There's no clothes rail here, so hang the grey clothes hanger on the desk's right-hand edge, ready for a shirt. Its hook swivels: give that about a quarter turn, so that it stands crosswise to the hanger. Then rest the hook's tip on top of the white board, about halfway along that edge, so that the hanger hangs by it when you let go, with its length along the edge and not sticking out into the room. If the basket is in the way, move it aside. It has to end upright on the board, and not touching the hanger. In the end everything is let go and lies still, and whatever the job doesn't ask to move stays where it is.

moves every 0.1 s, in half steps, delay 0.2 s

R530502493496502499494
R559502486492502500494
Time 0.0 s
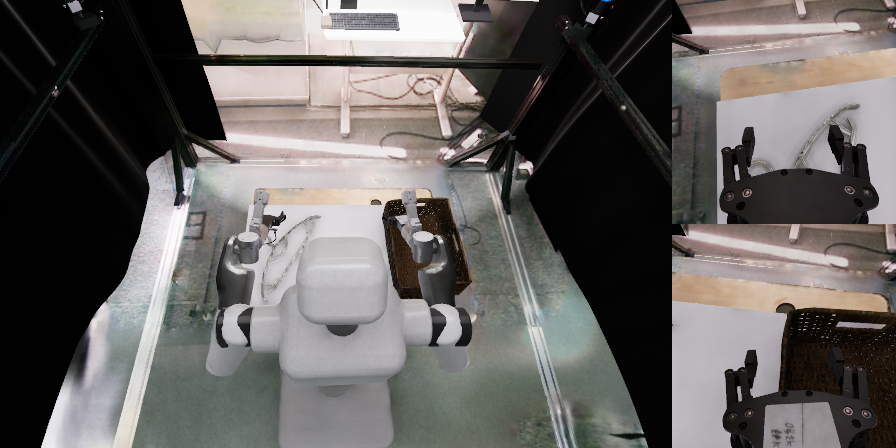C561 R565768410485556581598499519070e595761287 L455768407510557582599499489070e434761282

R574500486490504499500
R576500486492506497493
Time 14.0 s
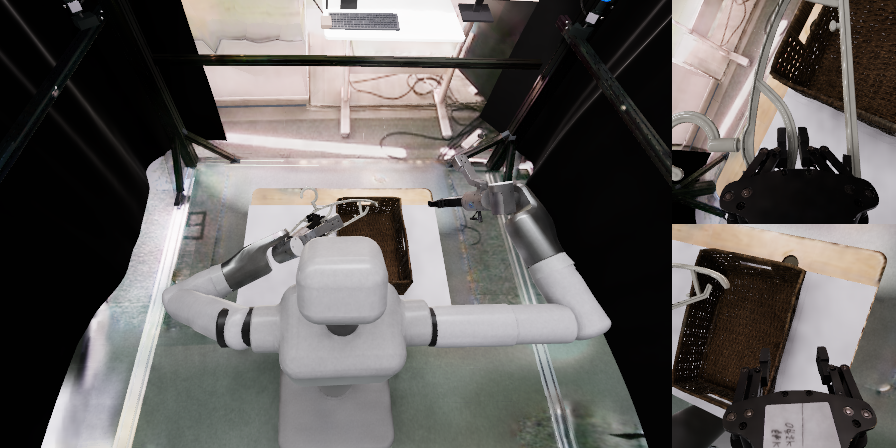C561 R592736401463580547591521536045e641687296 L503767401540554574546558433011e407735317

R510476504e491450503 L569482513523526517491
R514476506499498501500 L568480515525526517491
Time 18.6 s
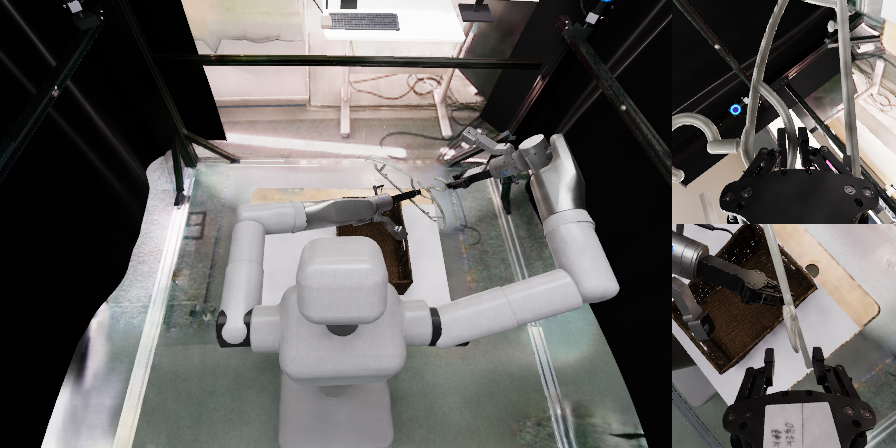C561 R599716407449581528559509580036e633663309 L583747417582532548450581531011e456705360

R486520508510476493500e503516517
R489520508506486494500e507522513
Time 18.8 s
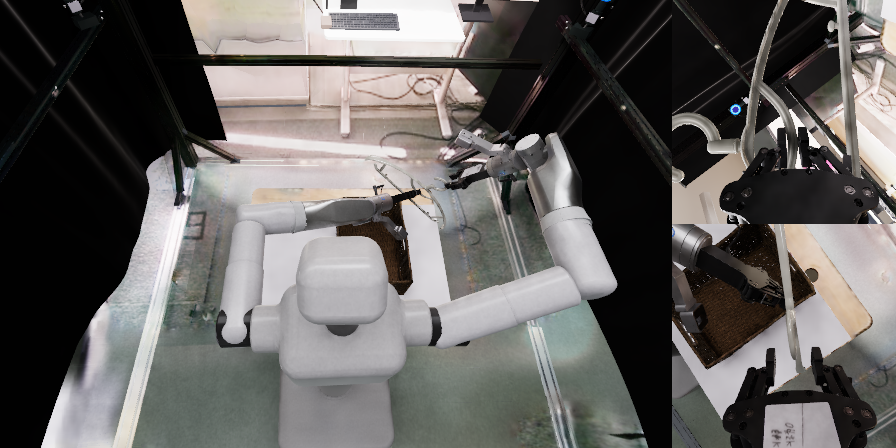C561 R597718409449582527549502587033e632663311 L583747417582532548450581531011e456705360

R490516504504492499500
R491512503
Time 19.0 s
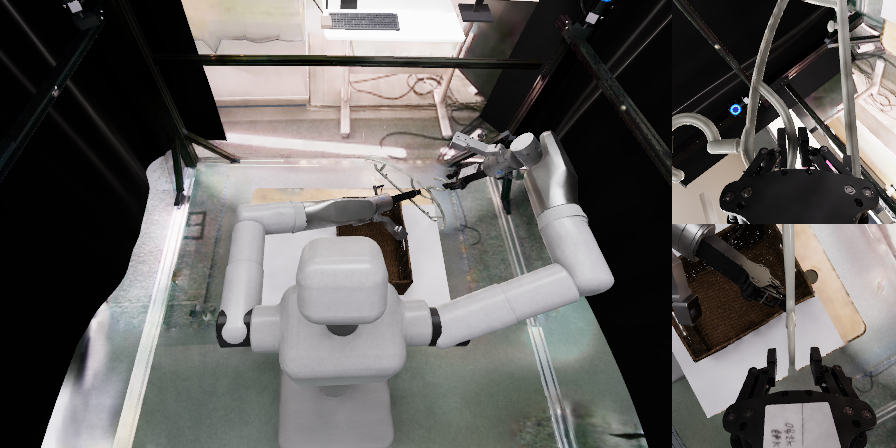C561 R596719409449582526542498591032e632664313 L583747417582532548450581531011e456705360

R491514503
R491516503
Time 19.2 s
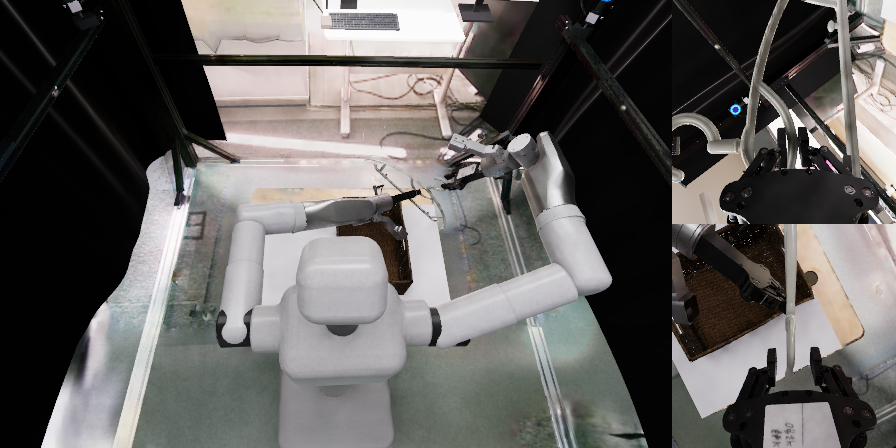C561 R596720410449582526540496591032e632665314 L583747417582532548450581531011e456705360

R490516501
R491512503
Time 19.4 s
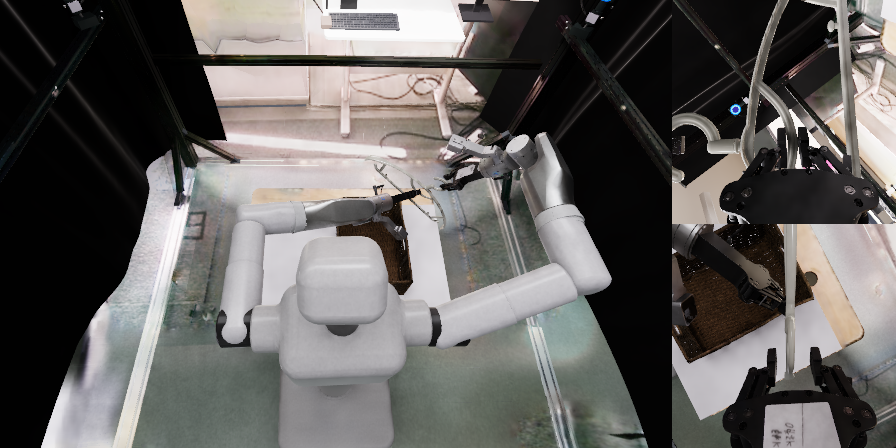C561 R595722410449582526540496591032e632665314 L583747417582532548450581531011e456705360

R494506500500498500468e504514504
R497502500500498500469e504514501
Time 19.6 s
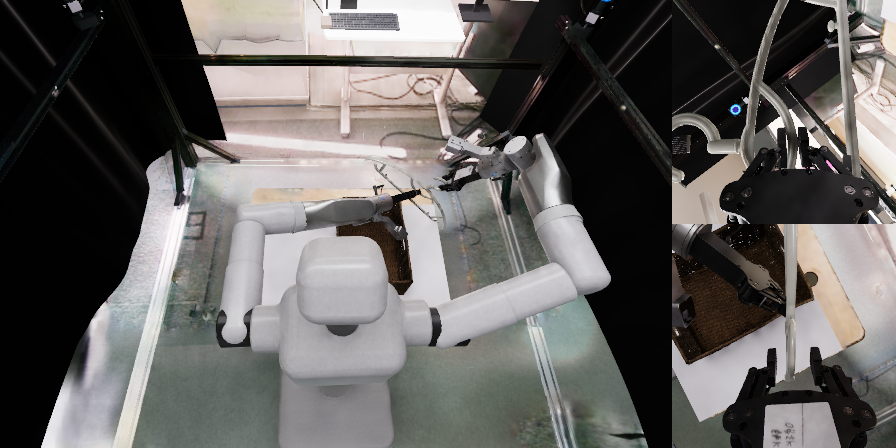C561 R594723411449582526540496591032e632666314 L583747417582532548450581531011e456705360

R497502500500500503480
R499504499499500501495
